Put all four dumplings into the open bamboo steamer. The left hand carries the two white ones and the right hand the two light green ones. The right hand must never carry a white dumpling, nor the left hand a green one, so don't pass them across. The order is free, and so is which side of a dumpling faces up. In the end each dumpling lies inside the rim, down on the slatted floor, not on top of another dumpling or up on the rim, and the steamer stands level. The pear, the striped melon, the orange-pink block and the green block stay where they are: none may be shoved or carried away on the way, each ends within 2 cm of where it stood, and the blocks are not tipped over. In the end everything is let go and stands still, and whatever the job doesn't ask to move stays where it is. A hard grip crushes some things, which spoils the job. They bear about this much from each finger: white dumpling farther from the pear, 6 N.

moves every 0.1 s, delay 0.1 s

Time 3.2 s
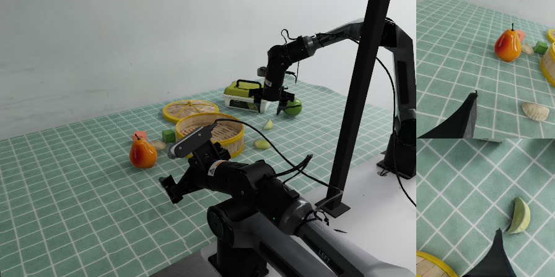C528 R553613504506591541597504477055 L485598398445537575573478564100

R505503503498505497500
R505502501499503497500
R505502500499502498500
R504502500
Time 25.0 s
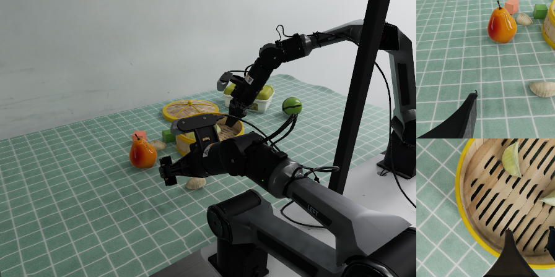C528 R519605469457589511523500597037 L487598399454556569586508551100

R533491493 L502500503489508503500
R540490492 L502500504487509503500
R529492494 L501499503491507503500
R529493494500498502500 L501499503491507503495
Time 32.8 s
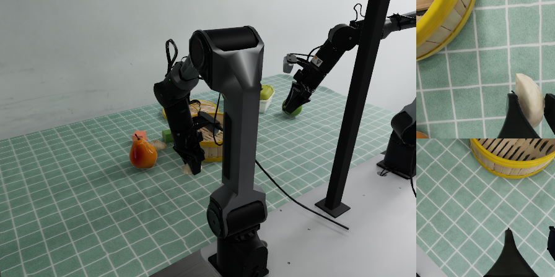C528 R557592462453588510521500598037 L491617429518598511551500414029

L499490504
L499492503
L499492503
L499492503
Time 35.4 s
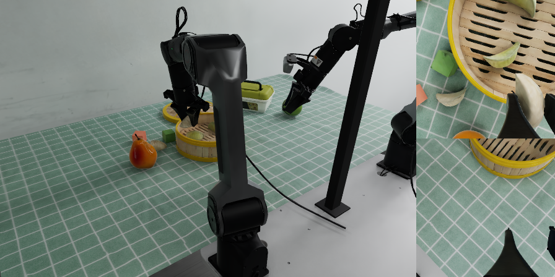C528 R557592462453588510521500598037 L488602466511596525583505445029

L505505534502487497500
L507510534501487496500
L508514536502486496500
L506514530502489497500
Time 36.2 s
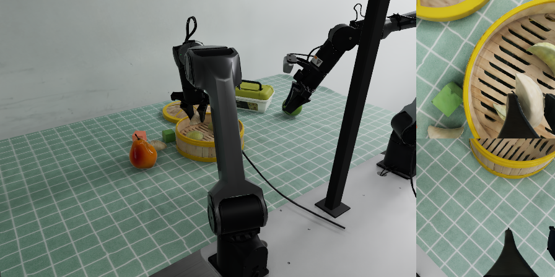C528 R557592462453588510521500598037 L493610484511595529594500465029

L500516510
L499515508
L500515507
L500516505
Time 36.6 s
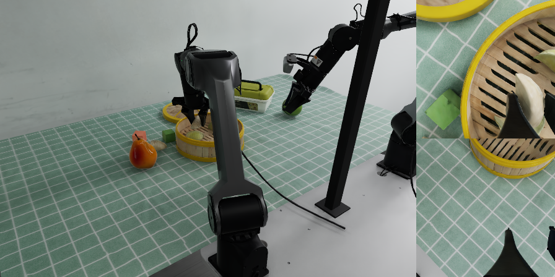C528 R557592462453588510521500598037 L493614486511595530594500467029

L501516504
L501516503
L501515503
L501516502499500499500
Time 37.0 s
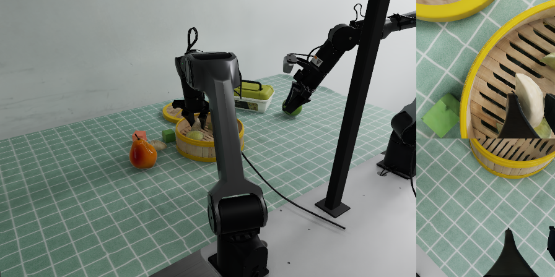C528 R557592462453588510521500598037 L493617486510595530594500467029

L501513502
L501510502
L501507502
L501505502
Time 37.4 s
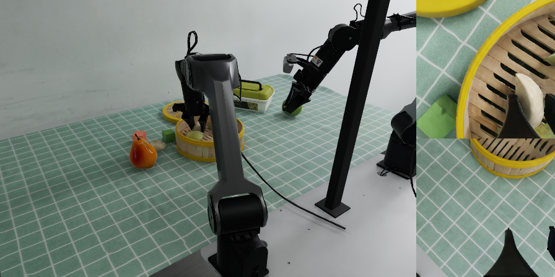C528 R557592462453588510521500598037 L493619486511595528594499467029

L501505503
L501505502
L501504502
L501503502501500500516
L501502500500500500516
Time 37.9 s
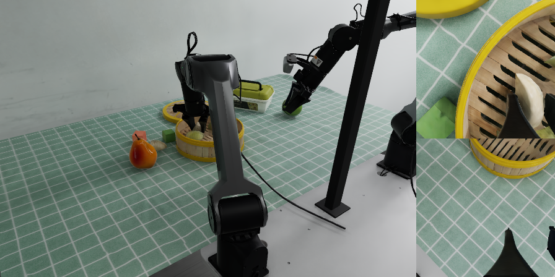C528 R557592462453588510521500598037 L494620487511595529595499467036

L500502499500500500508
hold
hold
hold
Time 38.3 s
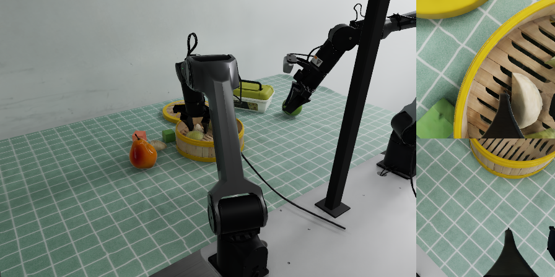C528 R557592462453588510521500598037 L494620487511595529595499467043

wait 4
L499490499
L498481499
L492464494502500501500
L485449491504501501500
L474451487504501502510
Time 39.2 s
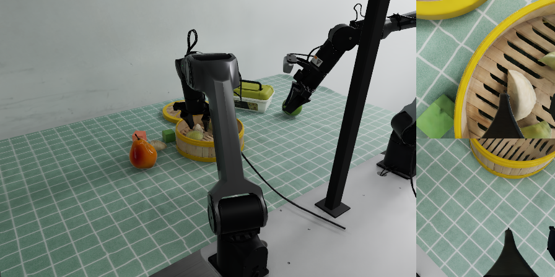C528 R557592462453588510521500598037 L493614485511595530594499467043

L466460485503502503510
L464469482503503503505
L476480487502502501500
L475487487501503501513
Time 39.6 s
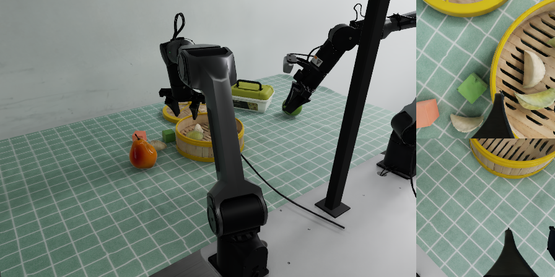C528 R557592462453588510521500598037 L481603481509594533594503465052

L471493484500503501513
L465495480500504501507
L473495485
L475501484500503501500
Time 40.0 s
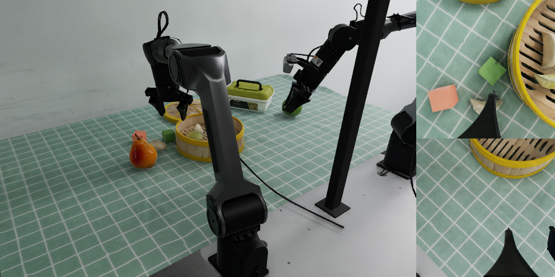C528 R557592462453588510521500598037 L471603476509594533593504462065

L477505484499503500500
L477507483499503500500
L478507485499502500500
L484507488
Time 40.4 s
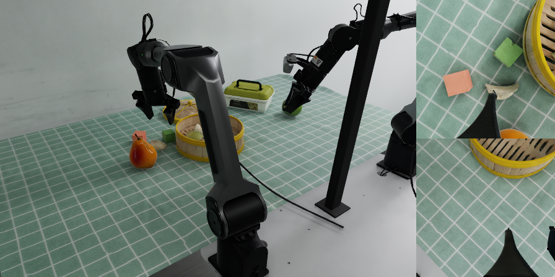C528 R557592462453588510521500598037 L464605472509594533592505460065

L490510492498502498500
L495513495497502498500
L498513496497501497500
L499511497497500497500
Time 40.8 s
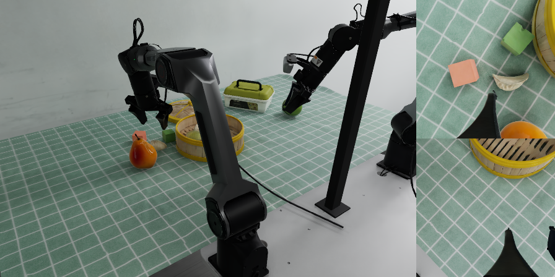C528 R557592462453588510521500598037 L461608470511594531591503458065

L499509497497500498500
L498509497497500498500
L497508497
L497506498
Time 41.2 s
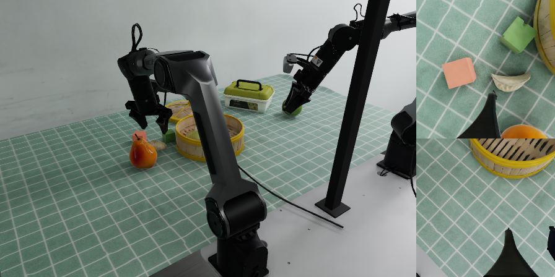C528 R557592462453588510521500598037 L461612470512595529591501459065

L497503498
L499501498
hold
hold
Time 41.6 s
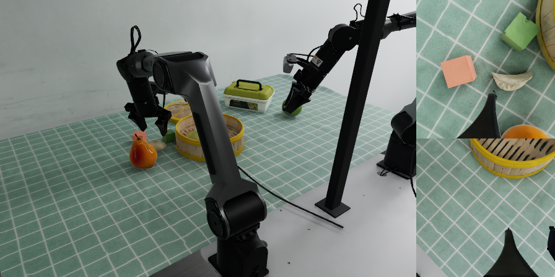C528 R557592462453588510521500598037 L460612469512595529591501458065

hold
L499502499499498498500
L499503501500495497500
L499506503500491496505
L500508505501487495505
L500512505501485495500
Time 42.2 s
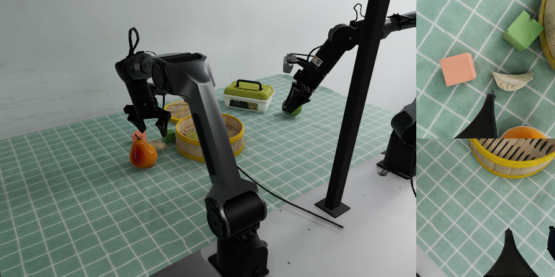C528 R557592462453588510521500598037 L460614470514595529593497465069

L499516506501485495500
L500522506500488496500
L500526506500490497500
L501525505500494498500
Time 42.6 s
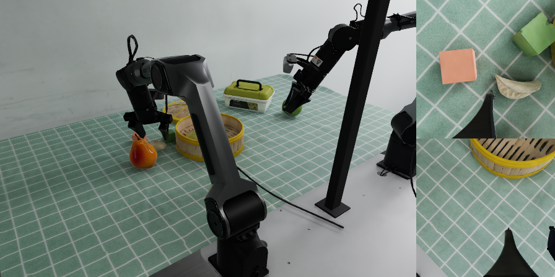C528 R557592462453588510521500598037 L460620471514594531597493478069

L501523505501496499500
L502517504
L502513504
L502508503500500501495
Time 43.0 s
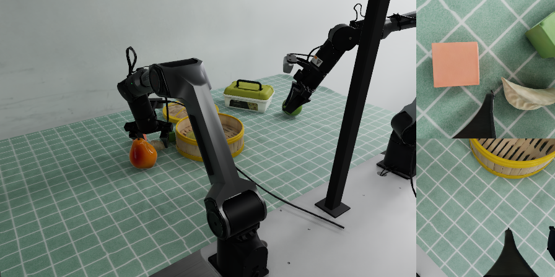C528 R557592462453588510521500598037 L460627472514594532598491482069

L503504503500500501495
L503502502500500500492
L502501501500500501492
L501501501500500501492
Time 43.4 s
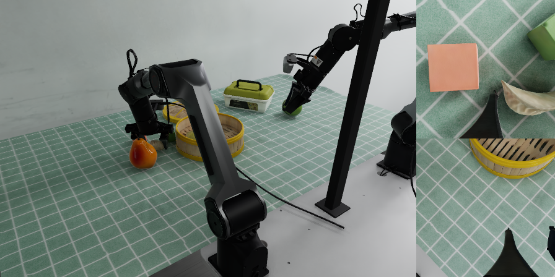C528 R557592462453588510521500598037 L460627472514594532598492481060

L501501501500500501492
L501501501500500500492
L500501500500500500492
L500501500500500500492
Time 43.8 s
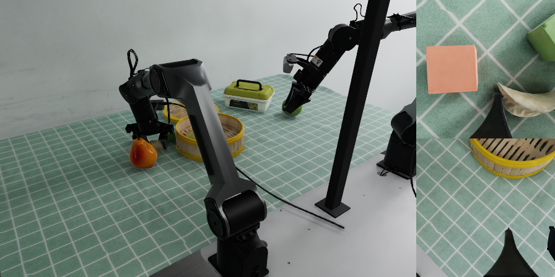C528 R557592462453588510521500598037 L460627473514593533598492481053

L500501500500500500492
L500500500500500500495
L501500500500500500506
L500495500
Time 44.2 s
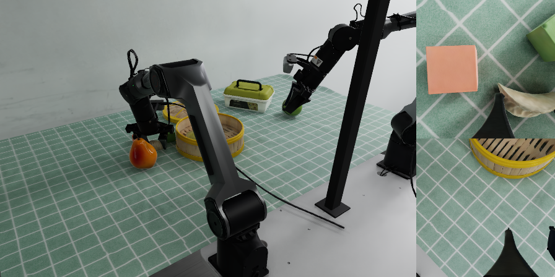C528 R557592462453588510521500598037 L460627473514593533598492481052

L500490501501500501500
L499480503502500501500
L499470504503501502500
L499460504504501503500
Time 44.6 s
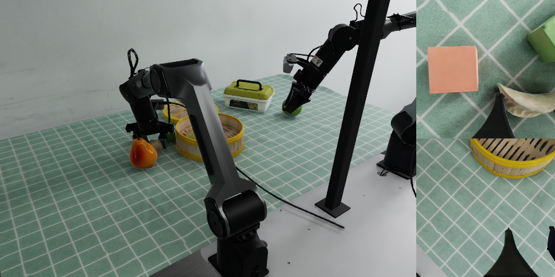C528 R557592462453588510521500598037 L460624473513593534598493482052

L499454504505501503500
L499465503504500502500
L500478502
L500488501
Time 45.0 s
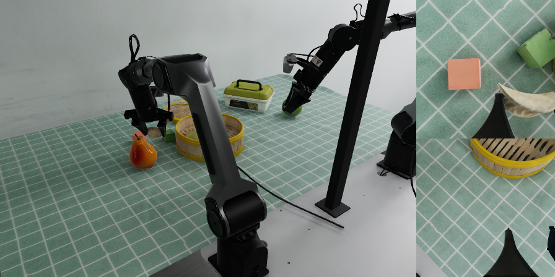C528 R557592462453588510521500598037 L460616474512592537598495482052

L500491500
L500491500
L500491500
L499492501
L499494501
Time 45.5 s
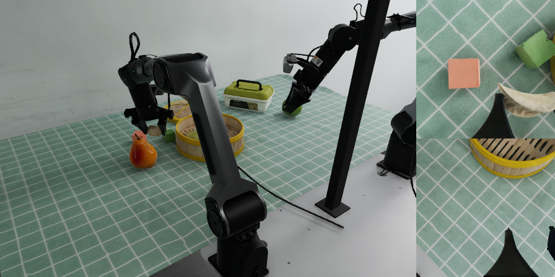C528 R557592462453588510521500598037 L460614474511592537598495481052

L499497500
L500499500
hold
hold
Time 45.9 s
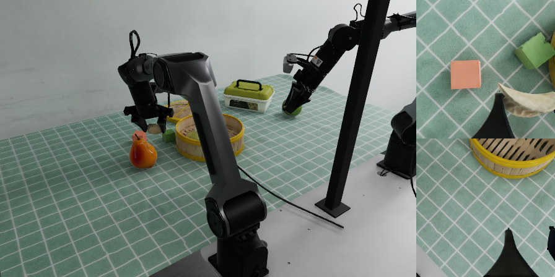C528 R557592462453588510521500598037 L460613474511592537598496481052

L500491499
L500481498
L513476498497495499500
L526476499494491497500
L525485500494491497500
